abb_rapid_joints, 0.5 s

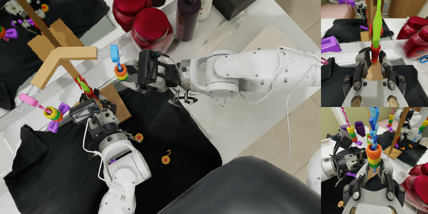R joints -26 -23 12 -119 -21 4 4, 460 -80 239, 64 74 -22, 76 -65 0, 29. L joints 70 -78 -40 -102 77 43 -24, 498 17 151, 96 -16 -24, -15 -99 6, 21. Camera 211 -7 980, 17 -13 -98, -61 -79 0
T_ROB_R: MoveAbsJ [-26.3,-23.2,11.9,-119.2,-21.5,3.9,3.6], vmax, fine, tool0;
T_ROB_R: g_MoveTo 29.1;
T_ROB_L: MoveAbsJ [69.7,-78.1,-40.0,-102.4,76.9,43.0,-23.9], vmax, fine, tool0;
T_ROB_L: g_MoveTo 21.0;

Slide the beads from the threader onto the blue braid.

T_ROB_R: g_MoveTo 0.0;
T_ROB_L: MoveAbsJ [69.8,-77.9,-40.1,-102.5,76.8,43.0,-24.0], vmax, fine, tool0;
T_ROB_L: g_MoveTo 44.2;
